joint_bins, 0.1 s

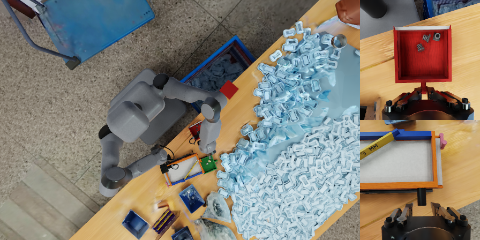R joints -94 -74 63 132 -152 10 38, 340 -122 112, 24 -9 -97, -37 -93 0, 35. L joints 110 71 -56 -106 12 -36 25, 416 150 46, -1 1 -100, 27 96 1, 9. Camera 153 167 2011, 3 -2 -100, 69 72 1

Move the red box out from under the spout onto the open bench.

128 128 128 128 128 128 128 103 132 130 121 128 149 122 120 0
